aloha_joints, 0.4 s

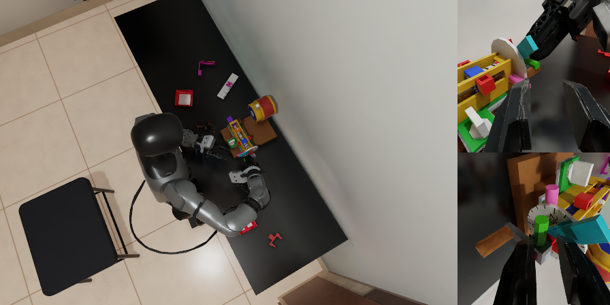R joints -68 -71 71 7 -37 -44 2, 291 -86 112, 23 71 -66, -1 68 73, 20. L joints 3 29 -36 -44 -12 24 1, 219 -32 126, 68 -72 -13, -73 -69 0, 29. Camera 87 -322 1257, 12 25 -96, 90 -44 0
[0.049, 0.513, -0.626, -0.760, -0.213, 0.424, 0.022, 0.36, -1.188, -1.236, 1.247, 0.115, -0.648, -0.776, 0.028, 0.25]

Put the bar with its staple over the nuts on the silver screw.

[0.049, 0.513, -0.626, -0.760, -0.213, 0.424, 0.022, 0.36, -1.189, -1.231, 1.254, 0.122, -0.645, -0.800, 0.042, 0.25]
